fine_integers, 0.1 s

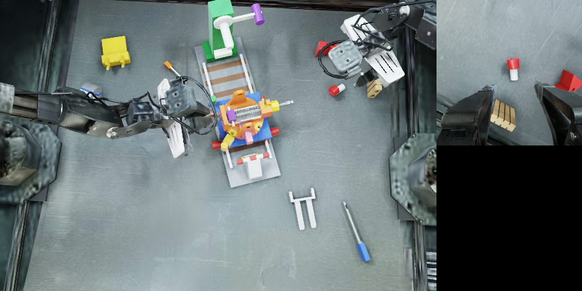R 202 -261 102, -15 22 -96, 84 54 -1, 44. L 86 23 114, 25 -85 -47, 96 29 -2, 0. Camera -184 7 948, 25 1 -97, 5 -100 1
20215,-26107,10166,-13859,-25396,-1798,4369,8648,2348,11418,12758,17379,-7896,0

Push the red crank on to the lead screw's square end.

20109,-26031,8703,-13234,-25835,-1677,4446,8650,2345,11421,12753,17377,-7897,0
